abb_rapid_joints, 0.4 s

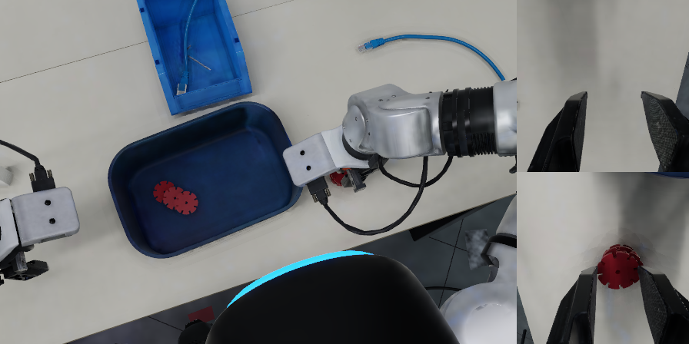R joints -94 -67 102 -24 44 50 39, 232 -151 32, -3 7 -100, 100 1 -3, 30. L joints -99 93 -101 -12 -27 21 -67, 242 241 100, -1 -13 -99, -100 -2 1, 41. Camera 75 26 693, 28 -10 -96, -32 -95 0
T_ROB_R: MoveAbsJ [-94.0,-67.2,101.7,-24.3,44.5,49.7,38.8], vmax, fine, tool0;
T_ROB_R: g_MoveTo 30.2;
T_ROB_L: MoveAbsJ [-98.7,92.9,-100.9,-12.4,-26.8,20.7,-67.5], vmax, fine, tool0;
T_ROB_L: g_MoveTo 40.6;

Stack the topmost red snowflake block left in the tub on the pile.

T_ROB_R: MoveAbsJ [-94.2,-67.4,101.7,-24.3,43.9,49.8,38.7], vmax, fine, tool0;
T_ROB_R: g_MoveTo 25.4;
T_ROB_L: g_MoveTo 40.0;
